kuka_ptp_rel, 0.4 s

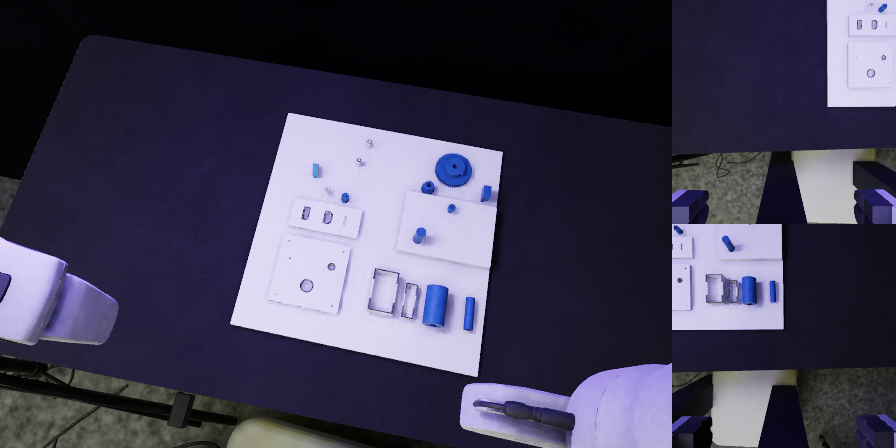R joints 0 -37 -1 -159 0 121 44, 329 -251 311, -1 1 -100, 2 -100 -1, 78. L joints 0 -38 0 -159 0 120 45, 326 253 314, -1 -1 -100, 1 -100 1, 78. Camera 305 -50 807, 33 7 -94, 22 -98 0

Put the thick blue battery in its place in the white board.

R: PTP_REL {A1 0.92, A2 3.32, A3 -0.44, A4 1.18, A5 -0.34, A6 2.13, A7 -4.32}
